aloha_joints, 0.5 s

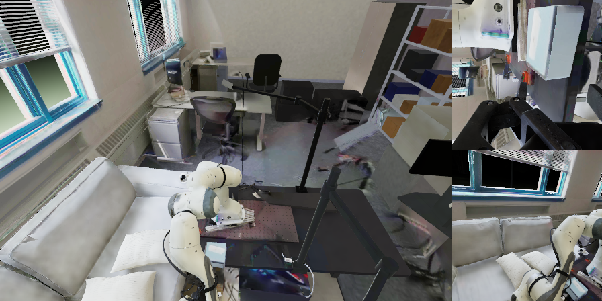R joints 73 59 17 -83 -13 67 95, 37 391 395, -2 -95 -31, -2 31 -95, 65. Camera -103 888 1506, 6 -81 -59, -100 -7 0
[1.270, 1.031, 0.295, -1.444, -0.227, 1.171, 1.659, 0.78]

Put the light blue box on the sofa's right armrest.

[1.344, 1.099, 0.289, -1.398, -0.173, 1.116, 1.727, 0.78]
